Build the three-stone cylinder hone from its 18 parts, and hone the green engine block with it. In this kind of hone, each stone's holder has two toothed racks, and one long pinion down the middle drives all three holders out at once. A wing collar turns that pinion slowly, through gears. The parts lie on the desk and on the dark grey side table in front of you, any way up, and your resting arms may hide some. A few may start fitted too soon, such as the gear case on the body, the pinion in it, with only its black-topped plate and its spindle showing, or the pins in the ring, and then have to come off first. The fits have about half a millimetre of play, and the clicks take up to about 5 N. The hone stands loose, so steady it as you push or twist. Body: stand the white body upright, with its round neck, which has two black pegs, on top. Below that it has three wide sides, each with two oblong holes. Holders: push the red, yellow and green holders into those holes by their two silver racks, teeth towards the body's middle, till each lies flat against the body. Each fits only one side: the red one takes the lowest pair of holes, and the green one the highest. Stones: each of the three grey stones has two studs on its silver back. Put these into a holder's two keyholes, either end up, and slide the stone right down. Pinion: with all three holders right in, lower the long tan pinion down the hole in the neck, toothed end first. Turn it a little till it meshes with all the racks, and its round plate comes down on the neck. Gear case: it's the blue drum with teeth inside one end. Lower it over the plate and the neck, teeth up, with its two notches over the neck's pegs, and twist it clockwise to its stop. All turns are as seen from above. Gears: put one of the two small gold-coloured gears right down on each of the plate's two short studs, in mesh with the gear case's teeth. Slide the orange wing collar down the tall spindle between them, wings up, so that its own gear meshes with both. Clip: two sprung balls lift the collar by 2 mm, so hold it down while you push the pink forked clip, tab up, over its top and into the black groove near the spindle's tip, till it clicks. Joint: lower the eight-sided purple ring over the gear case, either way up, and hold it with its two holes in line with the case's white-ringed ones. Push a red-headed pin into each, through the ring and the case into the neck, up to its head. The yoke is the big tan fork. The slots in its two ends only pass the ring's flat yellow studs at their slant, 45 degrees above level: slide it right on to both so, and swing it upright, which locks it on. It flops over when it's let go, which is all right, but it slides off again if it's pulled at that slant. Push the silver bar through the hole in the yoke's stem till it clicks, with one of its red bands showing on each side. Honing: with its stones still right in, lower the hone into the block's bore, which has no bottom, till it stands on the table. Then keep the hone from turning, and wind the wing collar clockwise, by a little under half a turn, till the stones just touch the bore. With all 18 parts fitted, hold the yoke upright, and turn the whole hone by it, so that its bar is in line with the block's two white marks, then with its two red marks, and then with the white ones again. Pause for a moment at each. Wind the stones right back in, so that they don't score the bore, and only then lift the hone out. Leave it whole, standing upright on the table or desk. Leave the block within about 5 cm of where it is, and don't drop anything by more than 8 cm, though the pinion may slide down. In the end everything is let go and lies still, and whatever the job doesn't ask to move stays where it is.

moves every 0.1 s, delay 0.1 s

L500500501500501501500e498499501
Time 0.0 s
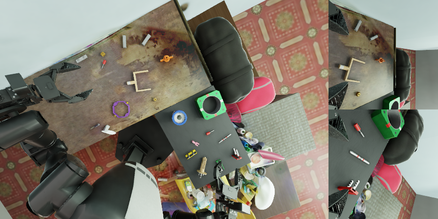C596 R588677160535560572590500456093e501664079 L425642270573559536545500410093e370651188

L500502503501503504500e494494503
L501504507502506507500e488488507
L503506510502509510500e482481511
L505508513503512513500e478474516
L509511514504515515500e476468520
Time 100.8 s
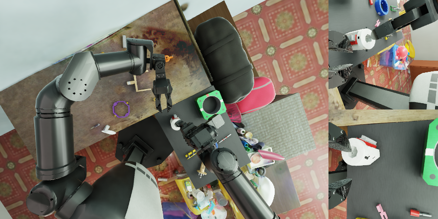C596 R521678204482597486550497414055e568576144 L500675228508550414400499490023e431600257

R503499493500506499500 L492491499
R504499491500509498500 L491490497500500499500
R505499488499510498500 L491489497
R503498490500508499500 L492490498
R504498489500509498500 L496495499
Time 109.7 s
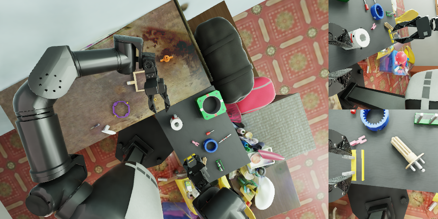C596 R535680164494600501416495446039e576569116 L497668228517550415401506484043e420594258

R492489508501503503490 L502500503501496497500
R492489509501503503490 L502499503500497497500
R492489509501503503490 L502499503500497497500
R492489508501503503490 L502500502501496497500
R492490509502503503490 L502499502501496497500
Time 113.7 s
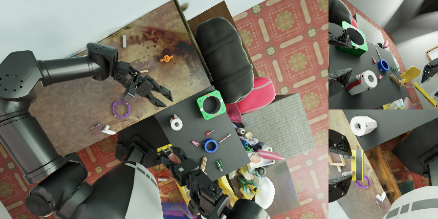C596 R501643192452585522412455483039e571558117 L507665240576536445435550443043e395598254

R496489513501505504490 L502499504500496496500
R496490511501504503490 L502499503500496497500
R496490511501504503490 L503499503501496497500
R495490512501504503490 L503499502501496497500
R496490512500505504490 L502500503501496496500
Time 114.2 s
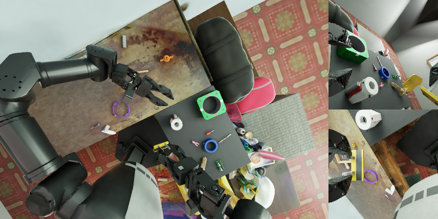C596 R498638198449582526414450489039e571557117 L509664242582531452443555439043e393599253

R497490512500505504490 L502499503500496496500
R499490513500505503490 L503500503500496496500
R498490512500505503490 L503499503501496496500
R498490512500505504490 L503499503501496497500
R498490512500505504490 L503499504501495497500
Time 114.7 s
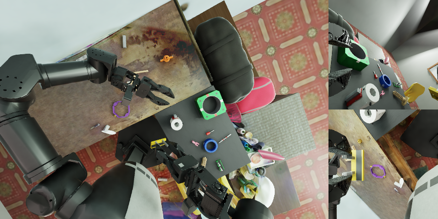C596 R496633203445578530418444496039e570557118 L510664244587526458452560436043e391600252

R499493510500504503490 L502500502500497497500
R499493509500504503490 L502500502500497497500
R499491511500505504490 L503500503501496496500
R500491513500505504490 L503499503501496496500
R500491513500505503490 L503500503501495497500
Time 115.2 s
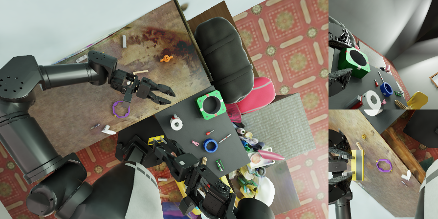C596 R494629208442574534422438502039e570556119 L511663245592520465461563433043e391601252

R499491512499506504490 L503499504501495496500
R499490512499505504490 L503499502500496496500
R501493509500504502490 L502500502500497498500
R501493510500504502490 L502500501501498498500
R500492510499505504490 L502499501
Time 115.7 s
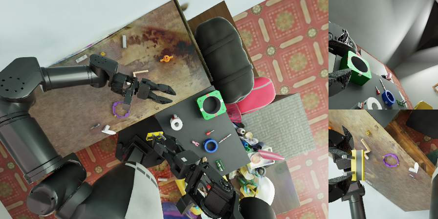C596 R494624213441571538426433509039e569556120 L513662247595515472470566432043e390603251

R501491513499506504490 L502501502500498498500
R502491513499505504490 L503500502500497498500
R501491512500505504490 L502501500500498498500
R501492511500505504490 L502499500501498498500
R501493510499505504490
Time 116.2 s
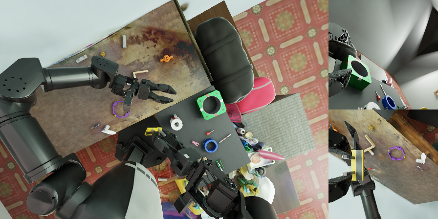C596 R493620219439567543432428516039e569556120 L513662248597511476475568431043e390603251

R503492512498506505490
R504492513498506505490
R504493513499506505490
R504493513499506504490
R503495509499504503490
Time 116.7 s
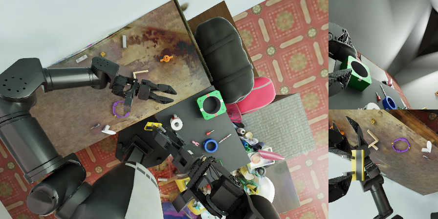C596 R494615224438563547440423523039e569556121 L514662248597511477476568431043e390603251

R504495509499505503490
R505494512498506504490
R505494512498506505490
R506493513498506505490
R505493512498506505490
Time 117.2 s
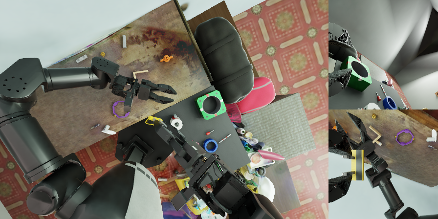C596 R495612230438559551448420530039e569556122 L514662248597511477476568431043e390603251

R507493514498507505490
R507494513497507505490
R507495513497507505490
R507495513498507505490
R506497510498505504490
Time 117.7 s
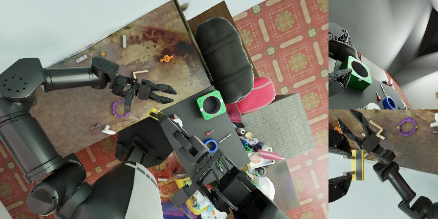C596 R498608236439556556460417539039e569556123 L514662248597511477476568431043e390603251

R507497510497505505490
R509497512497507506490
R511497513497508506490
R510497512496507506490
R511497512496507506490
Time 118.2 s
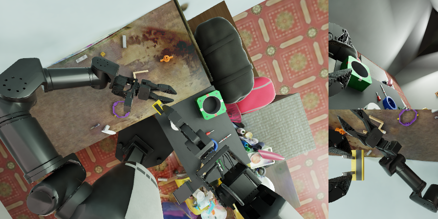C596 R501605241440552560473416546039e569557124 L514662248597511477476568431043e390603251

R512499512496507506490
R512500511496507506490
R511500511496507506490
R511500510496507506490
R512500510495508506490
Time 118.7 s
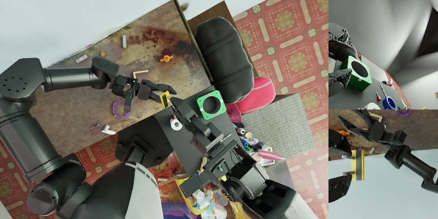C596 R506604247442550564489417554039e569558125 L514662248597511477476568431043e390603251

R513501511495508507490
R510501509496506506490
R511503508496506506490
R512504508495507507490
R514505509494508508490
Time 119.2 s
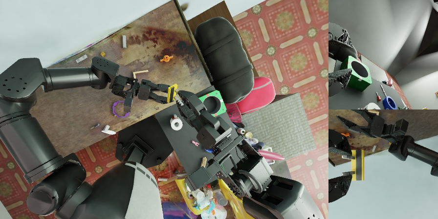C596 R511604251444548567505421561039e570559126 L514662248597511477476568431043e390603251

R511504506496505505490
R510505505496505505490
R512507505494507507490
R514509506493507508490
R510506504496505505490
